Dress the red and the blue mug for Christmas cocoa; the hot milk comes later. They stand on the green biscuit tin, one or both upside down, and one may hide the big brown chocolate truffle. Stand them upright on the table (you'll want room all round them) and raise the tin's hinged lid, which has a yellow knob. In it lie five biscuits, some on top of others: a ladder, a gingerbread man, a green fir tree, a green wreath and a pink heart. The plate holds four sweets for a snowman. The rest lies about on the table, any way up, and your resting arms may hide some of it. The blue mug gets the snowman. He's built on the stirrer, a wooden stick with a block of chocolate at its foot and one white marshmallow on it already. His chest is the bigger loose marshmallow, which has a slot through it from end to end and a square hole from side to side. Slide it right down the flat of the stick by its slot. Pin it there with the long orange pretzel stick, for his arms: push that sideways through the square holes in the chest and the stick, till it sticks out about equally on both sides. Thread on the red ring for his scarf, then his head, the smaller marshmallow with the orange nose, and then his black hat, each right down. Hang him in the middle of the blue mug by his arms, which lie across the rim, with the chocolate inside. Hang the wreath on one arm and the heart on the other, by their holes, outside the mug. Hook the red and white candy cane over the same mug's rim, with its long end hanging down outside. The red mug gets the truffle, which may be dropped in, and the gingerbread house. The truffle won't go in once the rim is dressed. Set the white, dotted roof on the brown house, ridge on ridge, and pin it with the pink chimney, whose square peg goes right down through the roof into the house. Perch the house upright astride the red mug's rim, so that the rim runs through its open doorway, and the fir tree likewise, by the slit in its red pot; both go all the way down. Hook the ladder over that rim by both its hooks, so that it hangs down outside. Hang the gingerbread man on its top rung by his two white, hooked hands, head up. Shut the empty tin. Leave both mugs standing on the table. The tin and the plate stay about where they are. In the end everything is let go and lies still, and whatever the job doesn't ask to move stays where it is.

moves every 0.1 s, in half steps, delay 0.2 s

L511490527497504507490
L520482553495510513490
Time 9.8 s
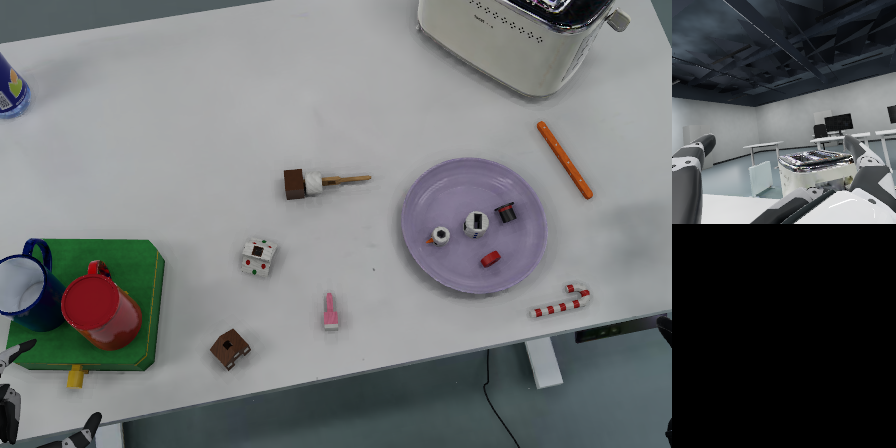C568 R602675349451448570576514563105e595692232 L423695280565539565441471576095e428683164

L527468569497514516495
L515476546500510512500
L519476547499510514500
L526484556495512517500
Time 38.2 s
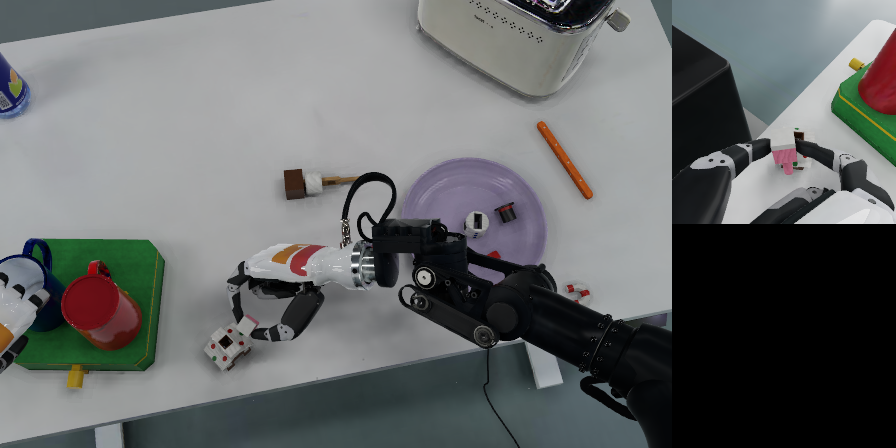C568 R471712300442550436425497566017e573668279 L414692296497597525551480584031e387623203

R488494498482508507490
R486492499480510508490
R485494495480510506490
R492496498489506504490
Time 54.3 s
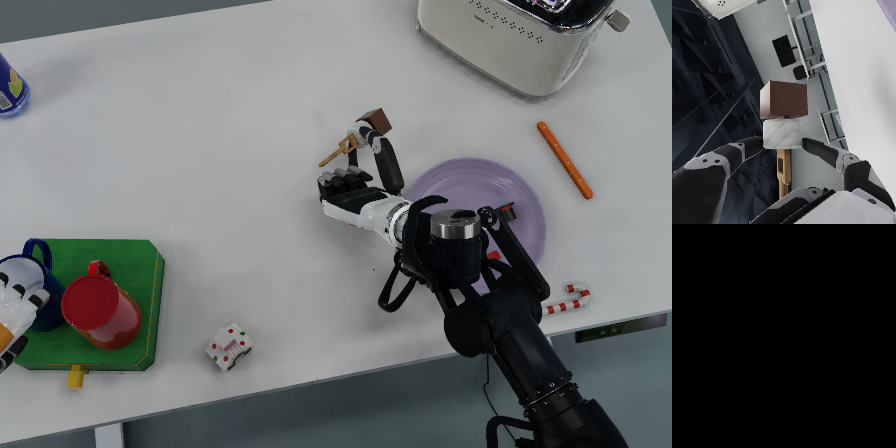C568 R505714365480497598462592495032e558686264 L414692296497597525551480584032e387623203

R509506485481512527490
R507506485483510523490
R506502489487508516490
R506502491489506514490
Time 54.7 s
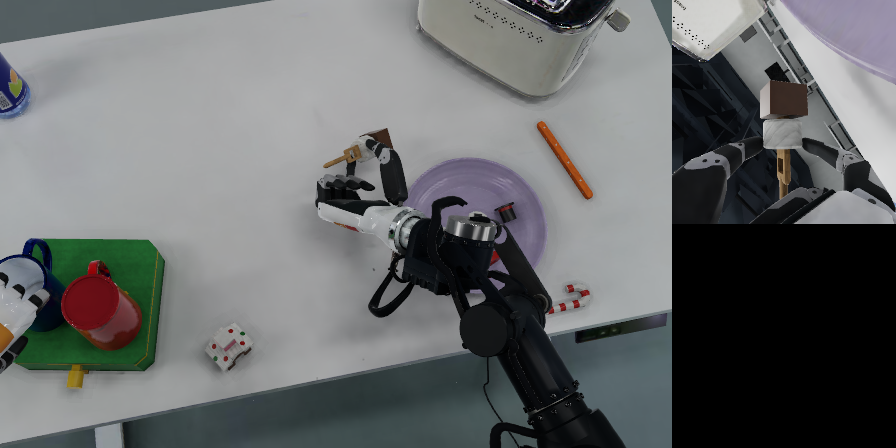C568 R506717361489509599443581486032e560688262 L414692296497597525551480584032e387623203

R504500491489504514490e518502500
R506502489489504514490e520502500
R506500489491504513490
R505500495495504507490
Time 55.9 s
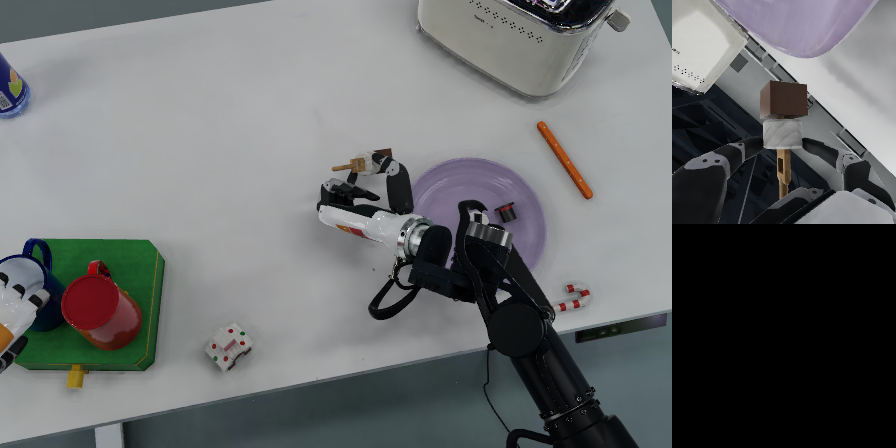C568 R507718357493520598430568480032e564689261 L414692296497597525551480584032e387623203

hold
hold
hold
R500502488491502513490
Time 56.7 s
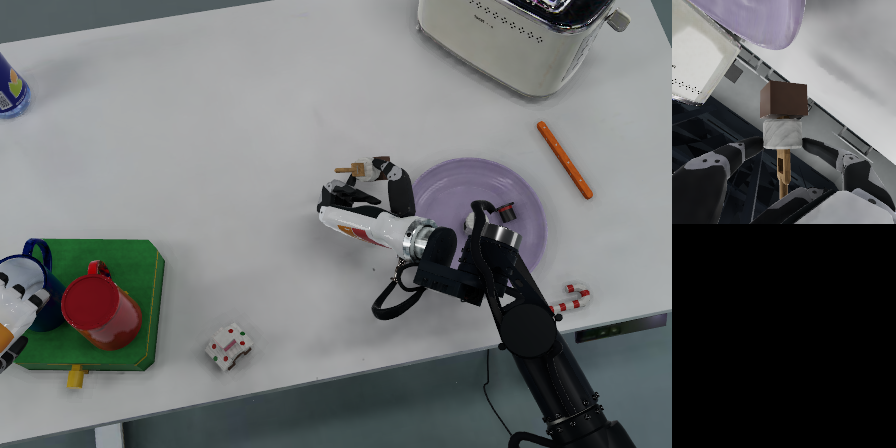C568 R507718354491528596422558476032e565690259 L414692296497597525551480584033e387623203

R500504459476502528490
R494502456476500530490
R493500454477500532490
R489498451477498532490e531508479
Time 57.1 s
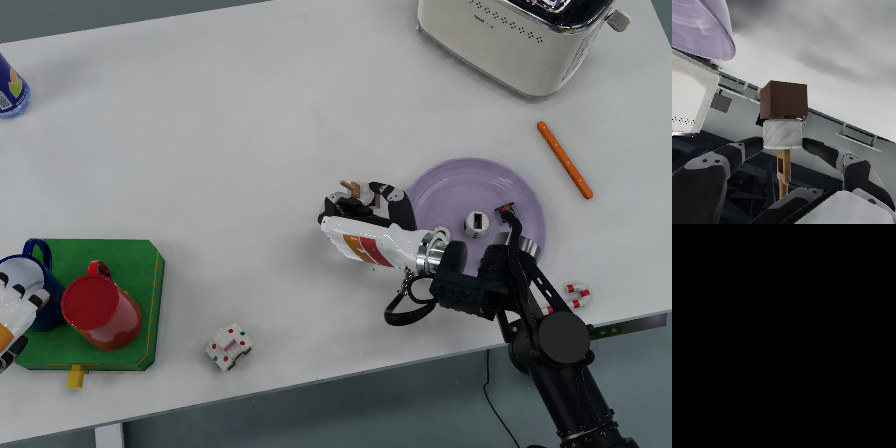C568 R505718346485542590411534469032e568692255 L414692296497597525551480584033e387623203

R493500452476498530490e536504483
R501504472487498516490
R500516480492498511490
R496522479489498514490
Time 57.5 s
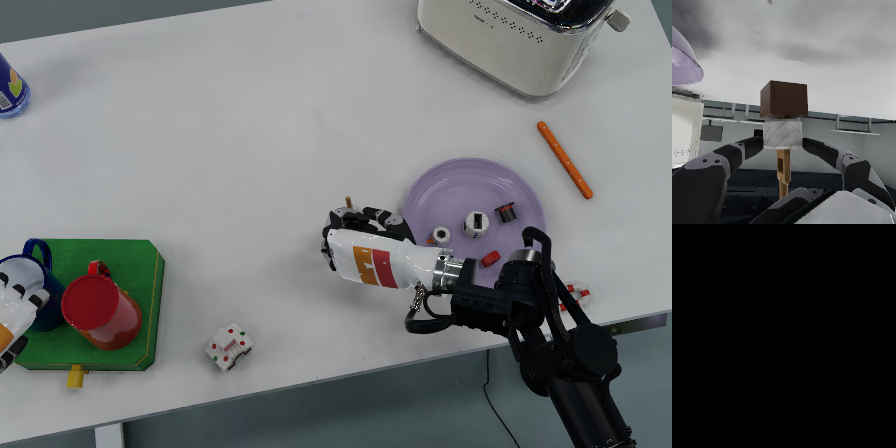C568 R503717337474550582407508465032e573693251 L414692296497597525551480584033e387623203

R498524479489500512490e529496499
R500524488495500505490e529492506
R505526497
R502518500
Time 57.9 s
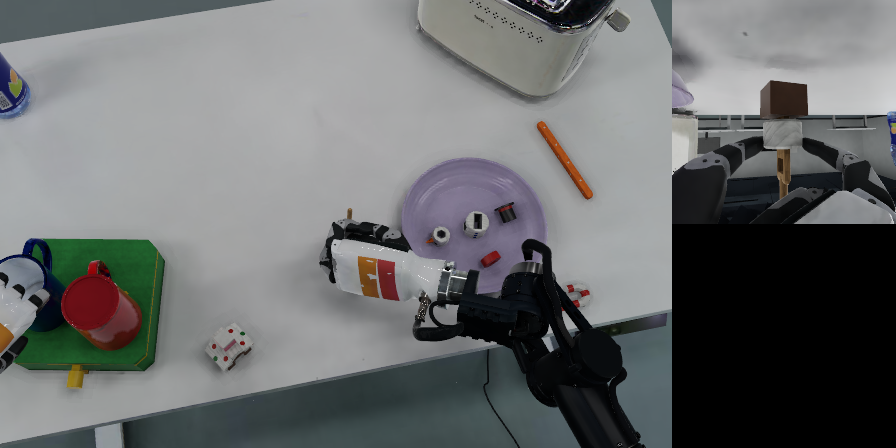C568 R502720333468552579407498464032e576693250 L414692296497597525551480584033e387623203

R500512500
R498514498e522488514
R498516498e527484518
R506514501
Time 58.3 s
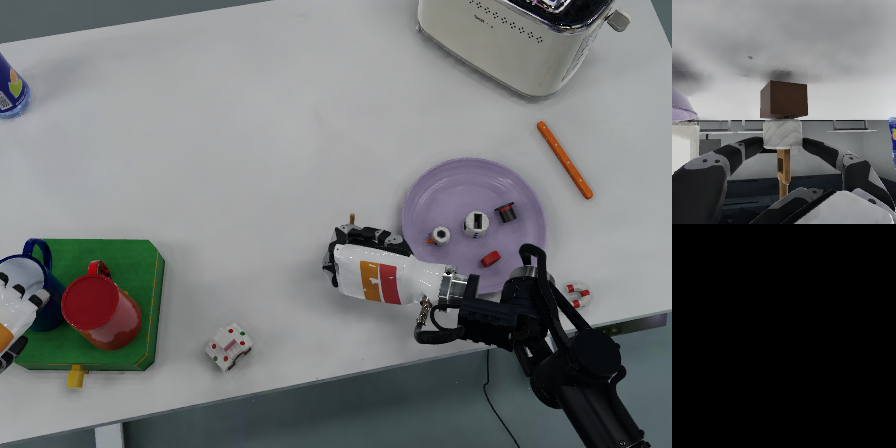C568 R502723333468553579407498464032e578693251 L414692296497597525551480584033e387623203

R502508500
R500506500
R500506500e510492510
Re510492510
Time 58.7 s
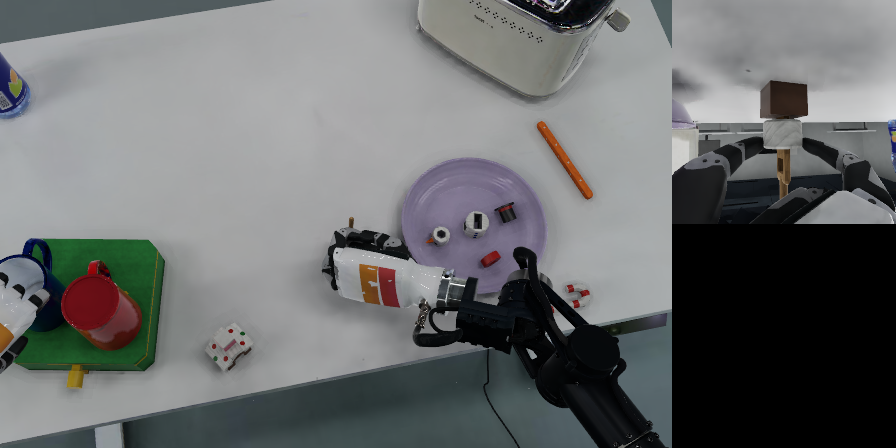C568 R503725333469553579407498464032e581691253 L414692296497597525551480584033e387623203

R502504500500500498521
R502504500498500500521
R502502500498500500518
R500500500500500500506
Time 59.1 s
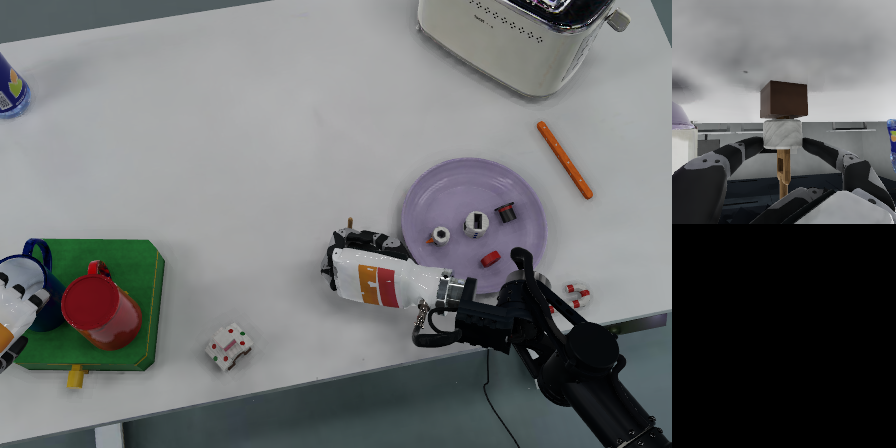C568 R502725333468553579407498464035e582690254 L414692296497597525551480584033e387623203

hold
hold
hold
hold
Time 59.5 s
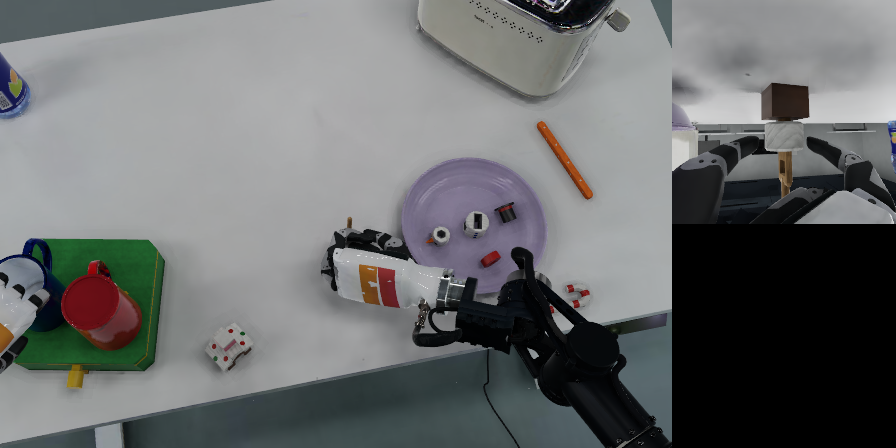C568 R502726333468553579407498464041e582690254 L414692296497597525551480584033e387623203

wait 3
R503486493500500500507
R507472483500500500507
R513462474505498493506
R516456471511496484500
R513472476517492477500
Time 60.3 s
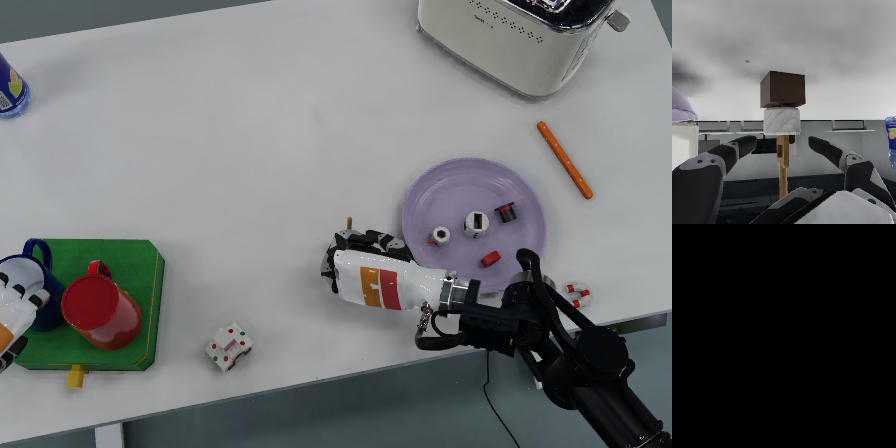C568 R503722331469553579407499463044e584690253 L414692296497597525551480584033e387623203

R511492484520488471500
R511508488521488467500
R510506492523490468500
R508506491524488470500e523476519
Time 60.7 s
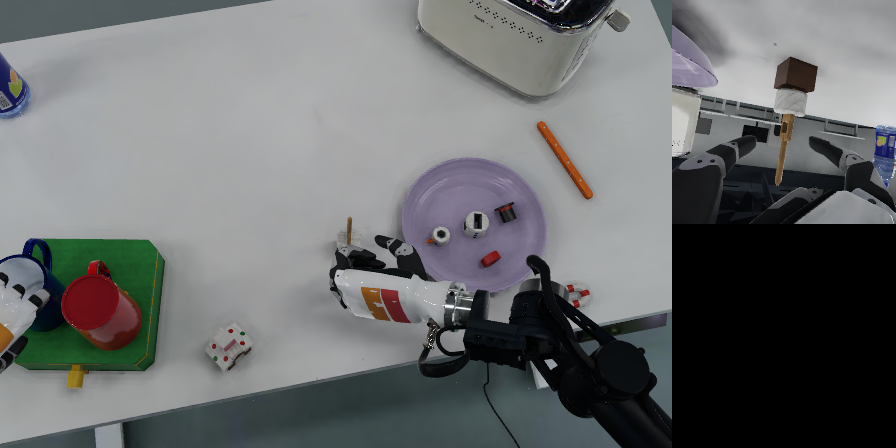C568 R506718327473548583411520459045e590688252 L414692296497597525551480584033e387623203

R507506493524488470500e526470525
R511504498525488468500
R508502500525488468500
R508500502524488470500
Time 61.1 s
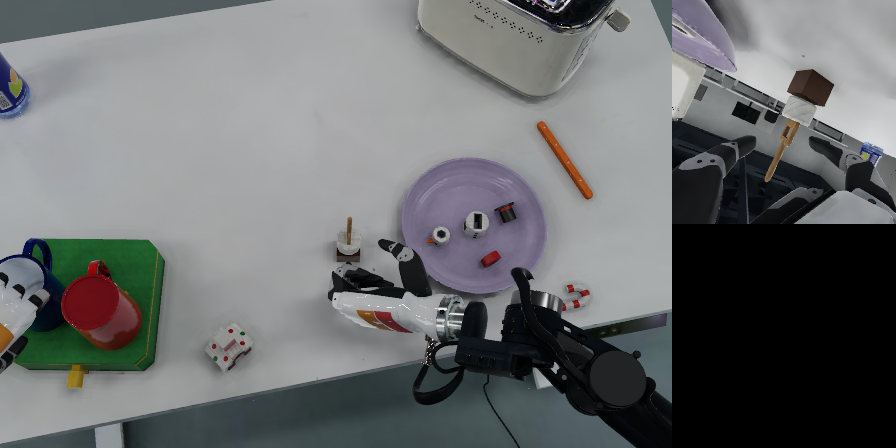C568 R507719325476539589422546458045e593684255 L414692296497597525551480584033e387623203

R508498502524488472500e511474525
R509494506526488472500e513470527
R512492511528488471500
R510492512528488471500
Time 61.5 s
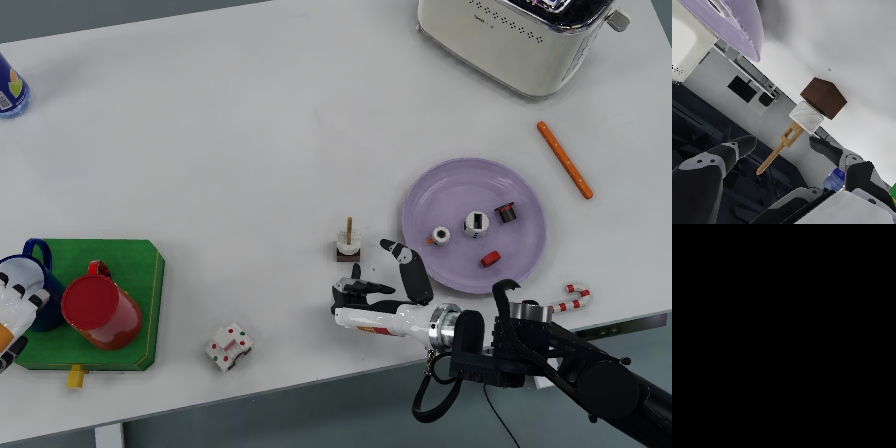C568 R509719325475529593437568462045e595680259 L414692296497597525551480584033e387623203

R510490512526488472500
R510488512526486472500
R509488514528486473500
R508486514527486475500e506472522
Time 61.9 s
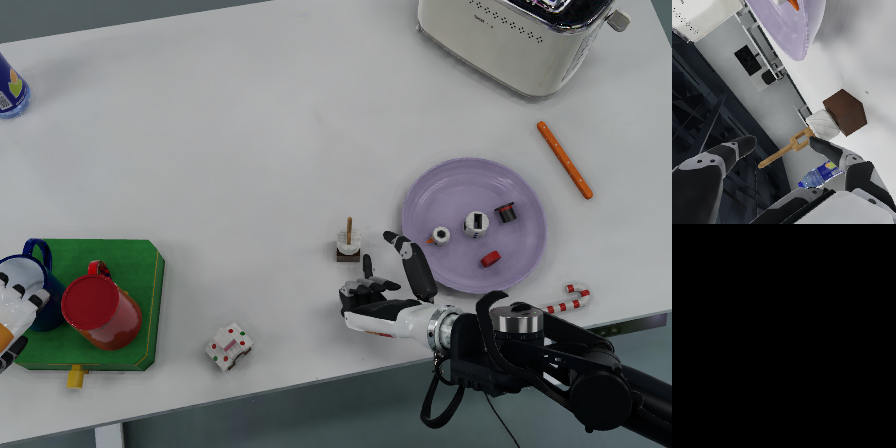C568 R511717328471515595456586473045e596677262 L414692296497597525551480584033e387623203

R508486514527486475500e506472524
R507482518530486473500
R505482515527486475500
R504482513527484475500
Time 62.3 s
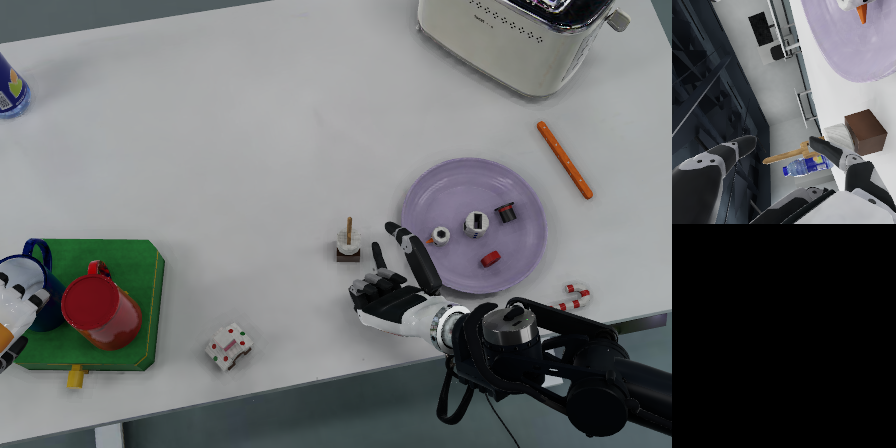C568 R513715331464502593475596488045e597672266 L414692296497597525551480584033e387623203

R506482513527484475500
R504480513527484475500
R502478513529484475500
R500478510529484477500
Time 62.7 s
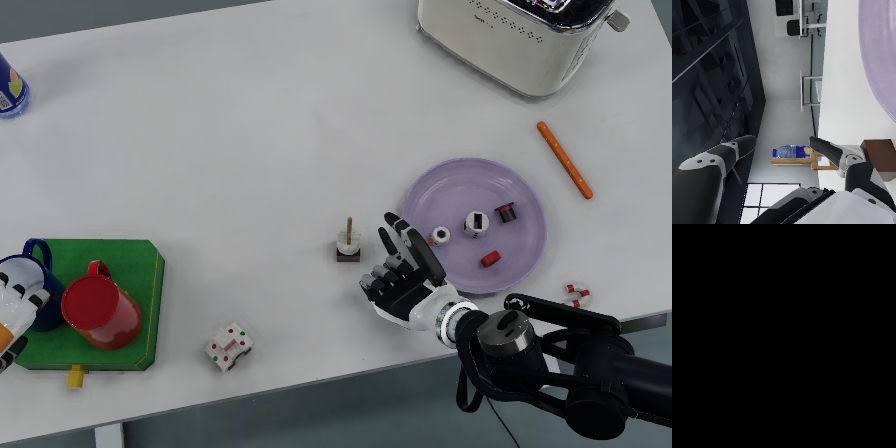C568 R514711333453492588493600506045e597669268 L414692296497597525551480584033e387623203

R500480510527484477500
R498480510527482477500
R498478510527482477500
R500482510527482475500
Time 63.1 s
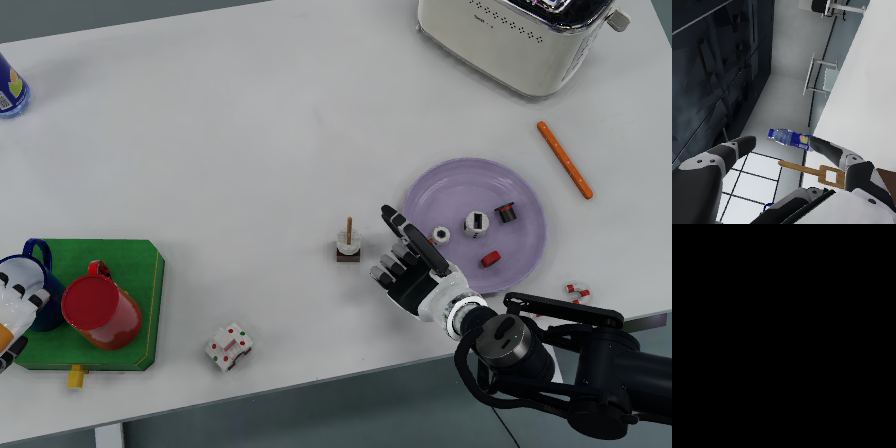C568 R513707335441483579508596526045e598665270 L414692296497597525551480584033e387623203

R500482510527482475500
R501490506515490485500
R501496504503498494500
hold
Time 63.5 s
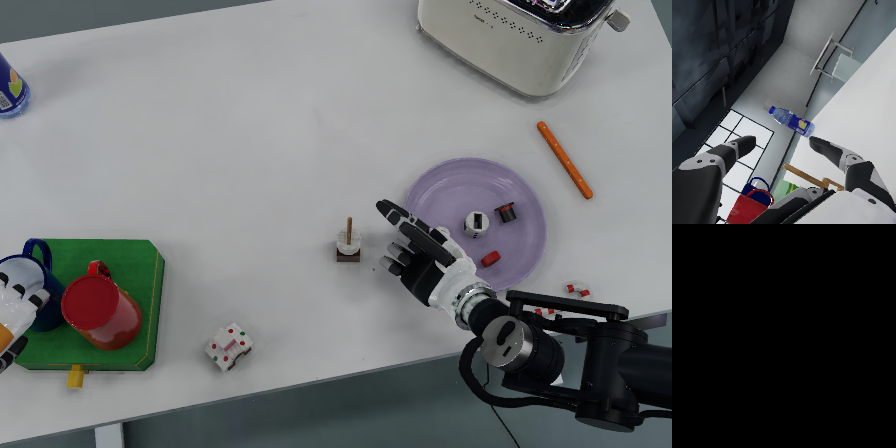C568 R513703337428481567518588545045e598661272 L414692296497597525551480584033e387623203

hold
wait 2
R500494502512492490500
R497488504522484482500
R499488506525482476500
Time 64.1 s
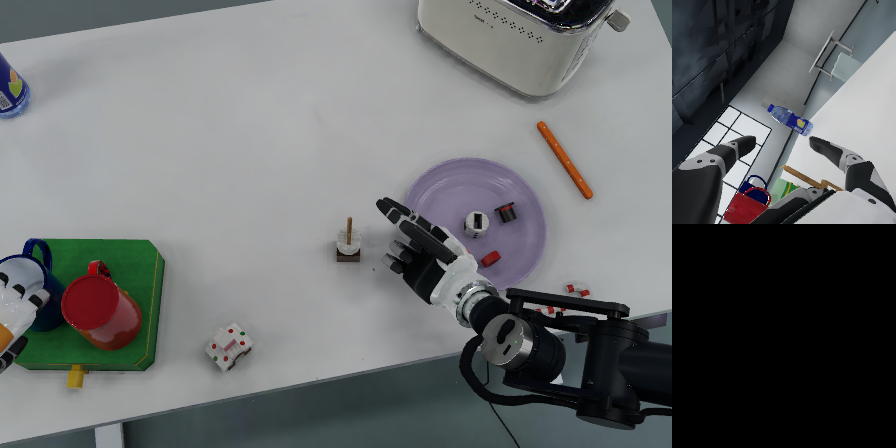C568 R513702337427481566520586547045e598659273 L414692296497597525551480584033e387623203

R499486506525480476500
R499488504525480476500
R499490504525480476500
R498492500523480476500
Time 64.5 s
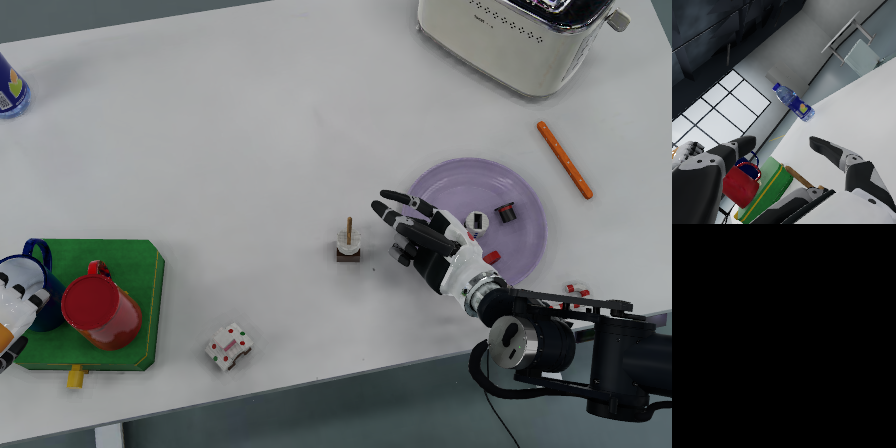C568 R512700337416483551524573564045e599655275 L414692296497597525551480584033e387623203

R500494500523480474500
R502496500523478474500
R504498503523478474500
R506500503521480474500
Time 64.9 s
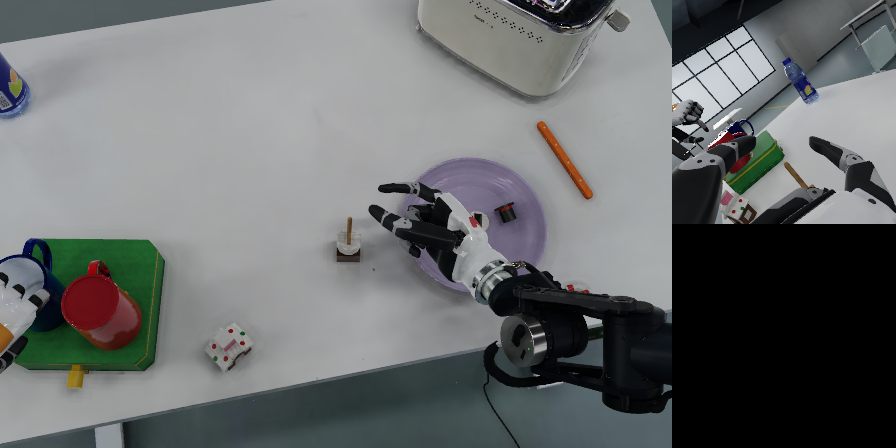C568 R511698337407492535525556579045e599650276 L414692296497597525551480584033e387623203

R508502502521480474500
R510504500521478474500
R512506500519478473500
R514508501519478473500
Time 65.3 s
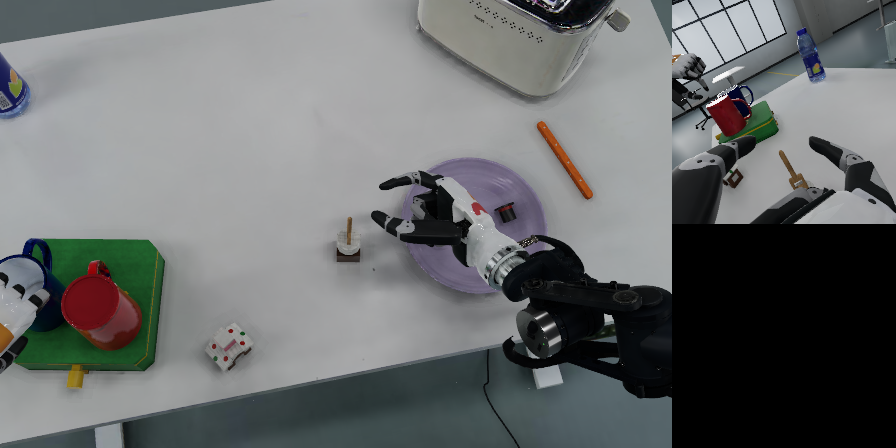C568 R512699336402506520520538590045e598644278 L414692296497597525551480584033e387623203

R514510501519478473500e502484500
R518516501518478473500e502486498
R520516502516480472500
R526518503516480471500
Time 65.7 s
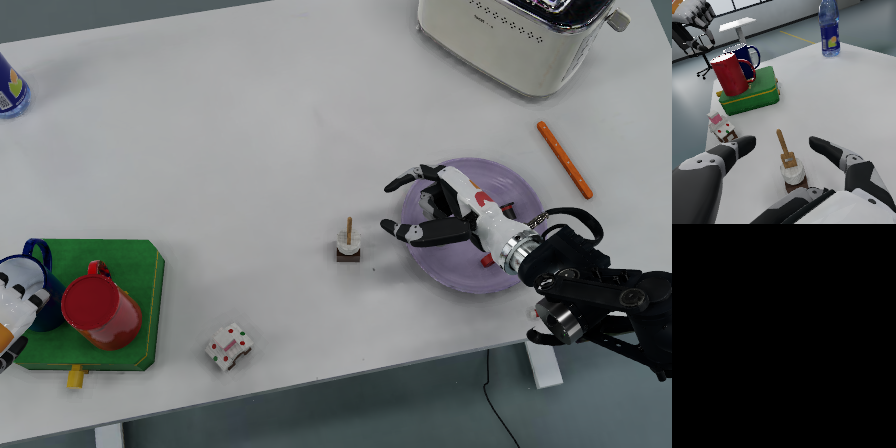C568 R514701336403523505510522597045e598639278 L414692296497597525551480584033e387623203

R526516505518478471500
R531518508516478471500
R533520508514480470500
R539522510514480468500
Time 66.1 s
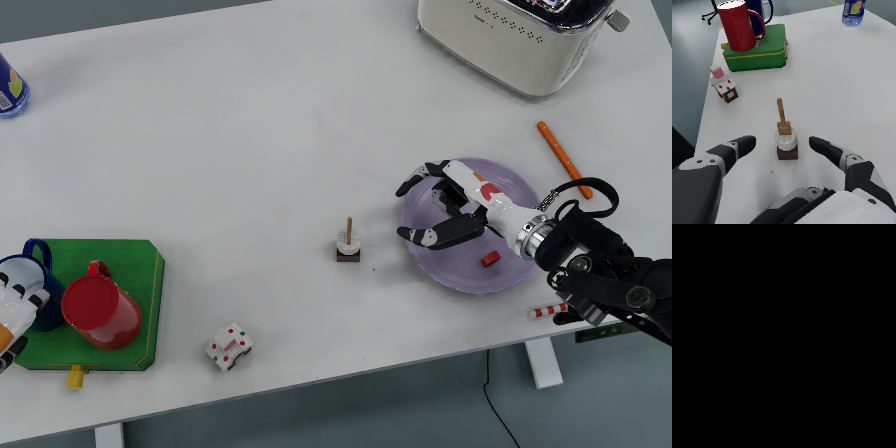C568 R519705336410543494497510599045e598635279 L414692296497597525551480584033e387623203

R541522510514478468500
R546522515512480468500
R548524517512480468500
R549526518512480468500
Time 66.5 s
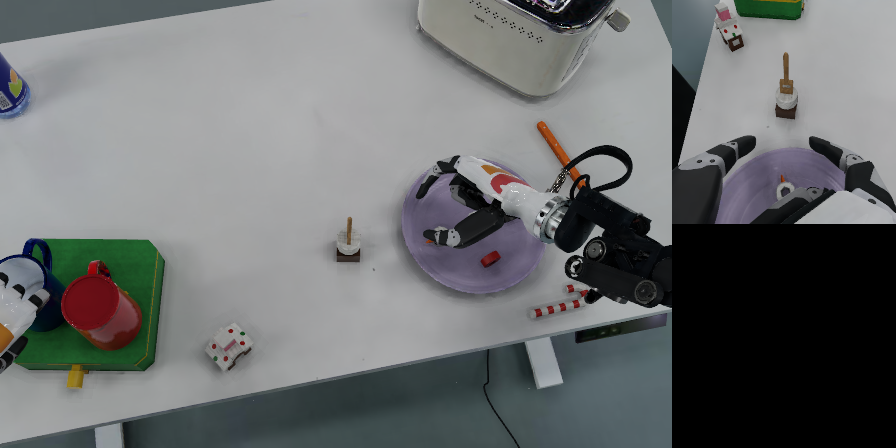C568 R527710337423563486483502599046e597632279 L414692296497597525551480584033e387623203

R551526518510480467500e495498503
R550526516510482469500e495500503
R544522515509486475500
R533520508506488479500
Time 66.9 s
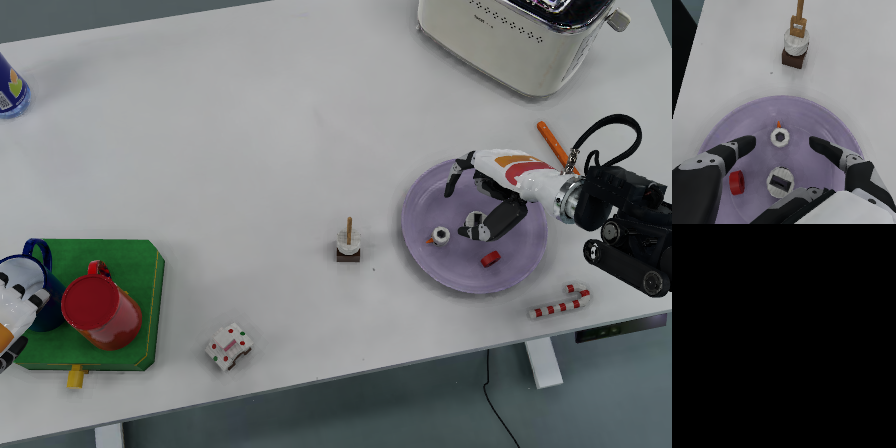C568 R538715341443580482470500595046e595630280 L414692296497597525551480584033e387623203

R523516509505490485500
R517518505502492488500
R514518503502494490500
R510516500502494490500
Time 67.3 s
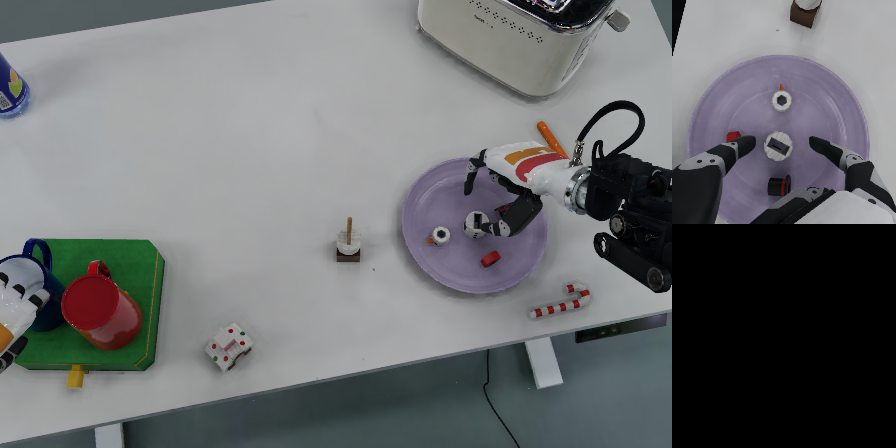C568 R544718343456588482462500593046e593630281 L414692296497597525551480584033e387623203

R508514502502494492500
R508512502501496494500
R508514500501496494500
R510516500502494492500
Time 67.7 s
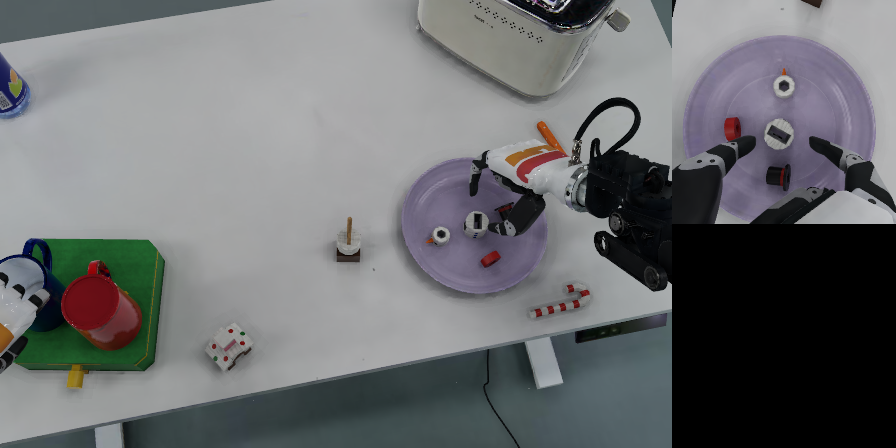C568 R547721344461591482459501591046e592631282 L414692296497597525551480584033e387623203

R506510501
R500504498
R499504496
R499504496
